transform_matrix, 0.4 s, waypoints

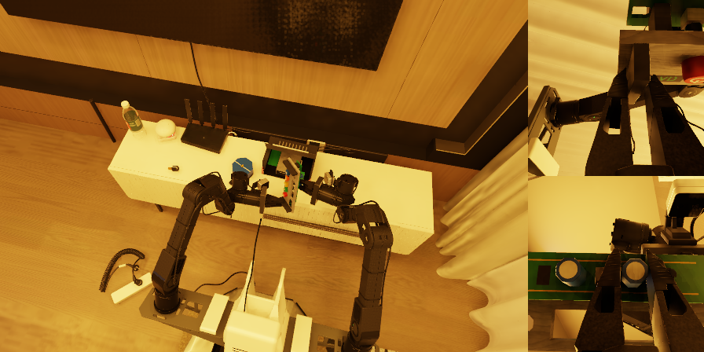R 433 -35 203, 23 97 -9, -28 -3 -96, 15. L 368 12 145, 5 -100 2, 27 3 96, 10. Camera -202 -51 1320, 49 12 -86, 24 -97 1
right matrix: 0.931 -0.279 0.234 0.433 -0.251 -0.026 0.968 -0.035 -0.264 -0.960 -0.094 0.203; gripper: 0.015
left matrix: 0.962 0.270 0.047 0.368 0.039 0.034 -0.999 0.012 -0.271 0.962 0.022 0.145; gripper: 0.010

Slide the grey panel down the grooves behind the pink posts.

right matrix: 0.933 -0.280 0.224 0.433 -0.240 -0.024 0.970 -0.035 -0.266 -0.960 -0.090 0.203; gripper: 0.028
left matrix: 0.961 0.272 0.048 0.368 0.041 0.031 -0.999 0.011 -0.273 0.962 0.019 0.143; gripper: 0.000
